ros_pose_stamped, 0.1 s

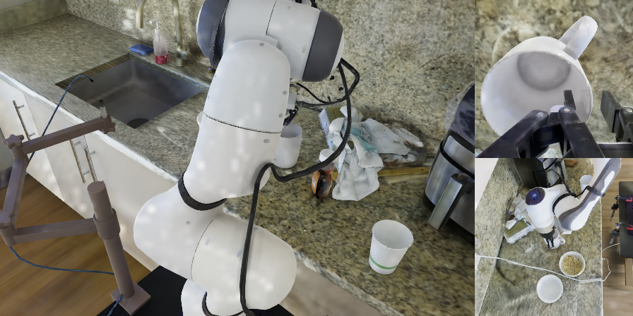R 572 299 107, 0 1 -100, -35 94 0, 30. Camera -265 -279 816, 59 51 -63, 65 -76 0
pose: {position: {x: 0.5718, y: 0.2994, z: 0.1073}, orientation: {x: -0.178, y: 0.984, z: 0.003, w: 0.003}}
gripper: {position: 0.0305}

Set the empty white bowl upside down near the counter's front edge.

pose: {position: {x: 0.5670, y: 0.2962, z: 0.1093}, orientation: {x: -0.175, y: 0.985, z: 0.001, w: -0.003}}
gripper: {position: 0.0297}
